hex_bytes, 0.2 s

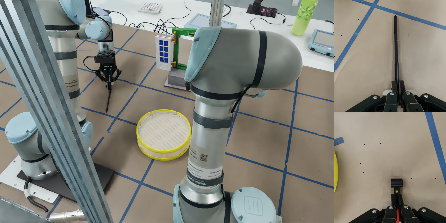R 165 908 829, 0 100 -1, 66 1 75, 6. L -279 909 1013, 1 87 -48, -100 0 -2, 7. Camera 928, 0 73 68, 100 0 0

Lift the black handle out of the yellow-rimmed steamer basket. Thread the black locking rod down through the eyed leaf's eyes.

7FE801805800800800FA5800800800800800800FF0
